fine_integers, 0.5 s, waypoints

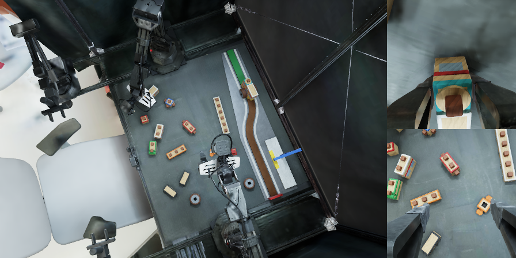R 7 -105 276, -1 69 -72, 97 -18 -18, 62. L -163 271 19, 1 1 -100, -46 89 0, 31. Camera -107 -197 1349, 8 18 -98, 93 -37 1
706,-10476,27612,-19480,-15150,-6014,6164,-16268,27054,1901,-7472,30392,61,3122

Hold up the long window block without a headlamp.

691,-10487,27582,-19488,-15148,-6003,6257,-14644,26116,6618,-15021,27492,-50,0
